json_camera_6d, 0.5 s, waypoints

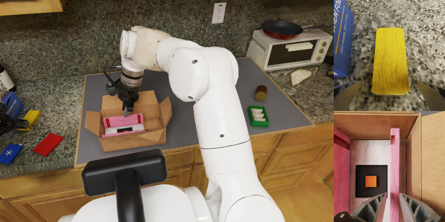R -157 10 842, -25 73 63, -19 -68 71, 18. L -644 63 935, 1 10 99, 100 1 -1, 71. Camera 735, 0 -72 -69
{"right": {"position": [-0.157, 0.010, 0.842], "rotation": [-0.948, -0.058, -0.314, -0.194, -0.676, 0.711], "gripper": 0.018}, "left": {"position": [-0.644, 0.063, 0.935], "rotation": [0.013, -0.995, 0.100, 1.000, 0.011, -0.012], "gripper": 0.071}}

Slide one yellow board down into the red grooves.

{"right": {"position": [-0.157, -0.017, 0.818], "rotation": [-0.948, -0.051, -0.313, -0.194, -0.688, 0.699], "gripper": 0.017}, "left": {"position": [-0.644, 0.068, 0.950], "rotation": [0.013, -0.995, 0.101, 1.000, 0.012, -0.014], "gripper": 0.072}}
